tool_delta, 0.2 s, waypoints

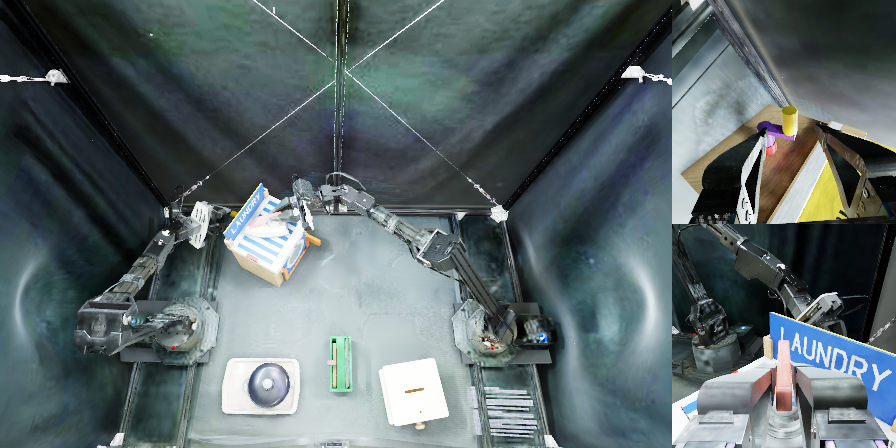R -172 976 502, -95 17 -25, -26 -1 97, 10. L -340 1081 550, 48 60 64, 32 -80 51, 47. Camera 1231, 1 90 44, 100 -1 0

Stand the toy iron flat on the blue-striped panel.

R488498502501500499490 L499500500500501501499
